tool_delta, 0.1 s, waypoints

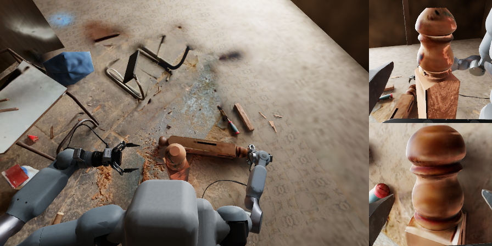R 487 1352 452, 6 91 41, -12 42 -90, 101. L -190 781 246, 100 2 6, 6 1 -100, 101. Camera 1462, 1 88 47, 100 -1 0

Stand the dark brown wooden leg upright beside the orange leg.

R501501535499500500500 L500501500500501500501
